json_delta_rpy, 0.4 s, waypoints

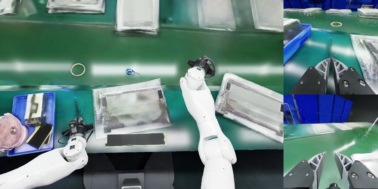R 665 -410 137, 73 -54 -42, -55 -83 11, 24. L 375 285 17, 78 21 -59, 26 -97 0, 4. Camera 150 3 933, 37 -6 -93, -2 -100 6

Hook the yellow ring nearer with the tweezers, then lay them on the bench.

{"right": {"position": {"x": -0.1, "y": -0.1, "z": -0.2}}, "left": {"position": {"x": 0.0, "y": -1.1, "z": -6.0}, "rotation": {"roll": 0.0, "pitch": 0.1, "yaw": -0.1}, "grip": 0.00}}
